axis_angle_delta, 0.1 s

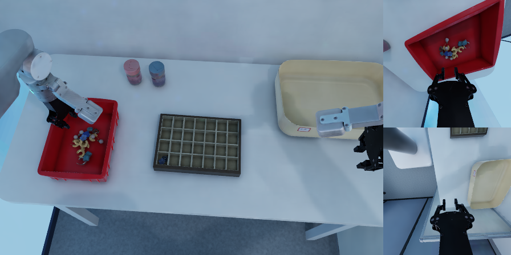R 383 -294 269, 0 -1 -100, 100 2 0, 29. L 493 411 111, 0 1 -100, -95 31 1, 30. Camera 122 37 862, 45 4 -89, 9 -100 0

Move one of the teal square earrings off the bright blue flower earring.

right position: 0.0 0.0 0.0; rotation: -0.50 0.63 0.59 0.1; gripper: 3.0
left position: 0.3 -0.3 -0.9; rotation: 0.27 0.70 -0.67 2.5; gripper: 3.0
